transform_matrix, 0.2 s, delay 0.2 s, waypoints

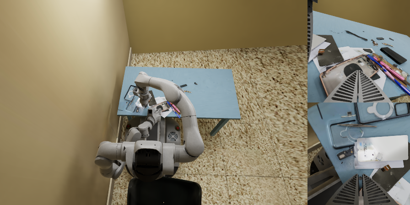R 473 63 48, 0 -1 -100, 89 -45 1, 8. L 457 -59 28, 76 -33 -56, -19 -94 30, 0. Camera -196 -41 1354, 48 3 -88, 4 -100 -1
right matrix: 0.453 0.892 0.002 0.473 0.892 -0.453 -0.010 0.063 -0.008 0.007 -1.000 0.048; gripper: 0.008
left matrix: 0.621 -0.186 0.762 0.457 0.125 -0.936 -0.330 -0.059 0.774 0.300 -0.558 0.028; gripper: 0.000

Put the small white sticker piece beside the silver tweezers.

right matrix: 0.049 0.995 0.085 0.459 0.998 -0.052 0.041 0.134 0.045 0.083 -0.996 0.049; gripper: 0.006
left matrix: 0.632 -0.042 0.774 0.399 0.297 -0.909 -0.292 -0.031 0.716 0.414 -0.562 0.060
